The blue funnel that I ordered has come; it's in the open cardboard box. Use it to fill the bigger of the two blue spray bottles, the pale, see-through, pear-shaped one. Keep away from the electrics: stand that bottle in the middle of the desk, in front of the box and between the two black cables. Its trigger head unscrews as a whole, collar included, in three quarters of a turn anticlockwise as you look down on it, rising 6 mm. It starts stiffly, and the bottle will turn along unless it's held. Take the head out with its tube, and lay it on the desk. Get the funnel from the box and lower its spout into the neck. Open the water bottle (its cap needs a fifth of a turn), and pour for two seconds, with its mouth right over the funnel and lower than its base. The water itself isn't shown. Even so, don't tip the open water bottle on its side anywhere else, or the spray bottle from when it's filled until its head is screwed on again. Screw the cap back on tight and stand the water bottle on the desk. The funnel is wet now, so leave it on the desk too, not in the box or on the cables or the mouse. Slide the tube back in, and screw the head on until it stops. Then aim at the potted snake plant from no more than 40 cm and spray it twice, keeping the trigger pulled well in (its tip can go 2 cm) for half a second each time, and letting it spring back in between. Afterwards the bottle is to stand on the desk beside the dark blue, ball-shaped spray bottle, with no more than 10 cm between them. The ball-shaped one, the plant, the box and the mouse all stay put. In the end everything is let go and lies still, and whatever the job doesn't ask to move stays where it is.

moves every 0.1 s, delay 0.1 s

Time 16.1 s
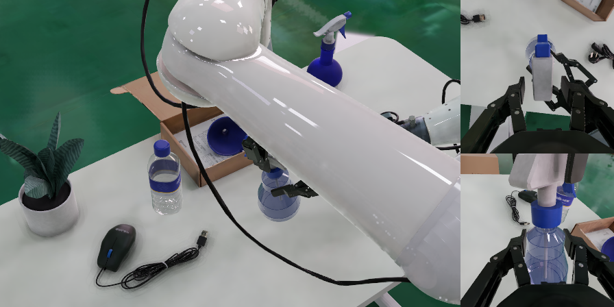C546 R518732459406532488482483597054e657679443 L520711455515597519553476581054e495601387

R503500505498513507490 L494465495
R506505502495520510490 L486472491
R506507500493524511490 L478482486
R506507497491527510490 L474487481
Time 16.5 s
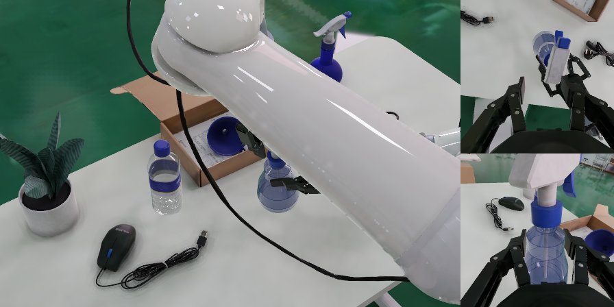C546 R520731465403520509505482598054e659686426 L516700451515597519554476581054e494595383

R504505496490528509490 L474486482
R503503497490528507490 L485491490
R505507500489529505490 L495496498
R504503502491520504490e498499487
